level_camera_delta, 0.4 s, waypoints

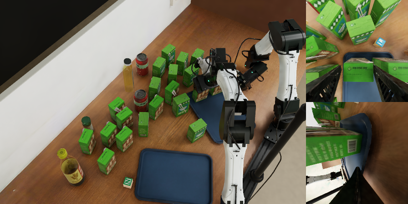R 371 1080 821, -75 48 -47, 40 88 26, 0. L 219 993 798, -22 87 44, 90 2 43, 76. Camera 1101, 0 82 58, 100 0 0

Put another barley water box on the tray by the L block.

R510510496502495493500 L460400470508488498501
